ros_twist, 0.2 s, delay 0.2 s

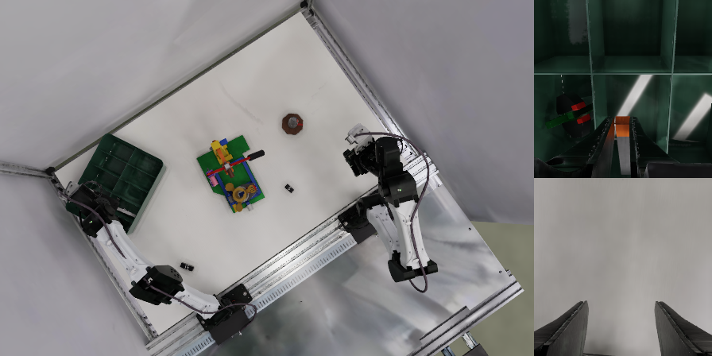R 189 -334 220, 66 6 -75, 10 -100 1, 49. L 512 419 107, 40 24 -88, 49 -87 -2, 10. Camera 205 -15 1425, 6 -4 -100, -56 -83 0

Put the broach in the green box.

right_twist: {linear: {x: 0.000, y: 0.000, z: 0.000}, angular: {x: 0.00, y: 0.00, z: 0.00}}
right_gripper: {position: 0.049}
left_twist: {linear: {x: -0.001, y: -0.003, z: -0.044}, angular: {x: -0.04, y: 0.03, z: 0.01}}
left_gripper: {position: 0.000}
